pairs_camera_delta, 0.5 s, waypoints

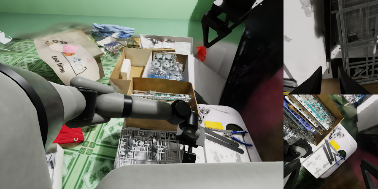R 206 -160 378, -1 45 89, 75 -58 30, 89. L 187 203 601, 3 59 81, -96 -19 18, 24. Base. Camera 615, -1 -69 -72

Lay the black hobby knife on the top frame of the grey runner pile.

R: rotation rx=-0.1 ry=+0.0 rz=+0.1 | L: position x=+0 y=+12 z=+2 rotation rx=-0.2 ry=-0.6 rz=-0.7 grip=-1
